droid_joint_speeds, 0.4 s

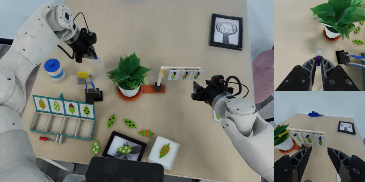R joints -86 -21 73 -124 80 34 -22, 465 -214 182, 74 30 -60, 33 -94 -6, 45. L joints 6 -51 1 -51 -22 11 -73, 562 229 147, 8 -37 -93, -100 -6 -6, 7. Camera 20 -25 988, 43 6 -90, 13 -99 0

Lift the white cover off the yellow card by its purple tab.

[0.00, 0.00, 0.00, 0.00, 0.00, 0.00, 0.00, 0.44, 0.02, -0.09, 0.11, 0.01, -0.08, 0.05, 0.12, 1.00]
